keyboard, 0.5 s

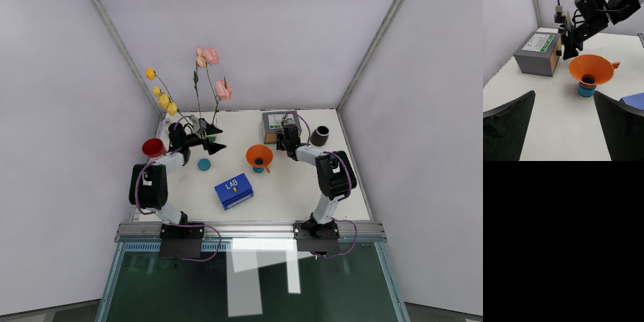R 191 894 622, -9 61 79, -100 -3 -9, 39. L -117 733 544, 97 0 26, 26 0 -97, 86. Camera 962, -3 87 50, 100 3 0

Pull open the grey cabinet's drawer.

R> d3 r1 s4 e1 L> d1 f1 s1
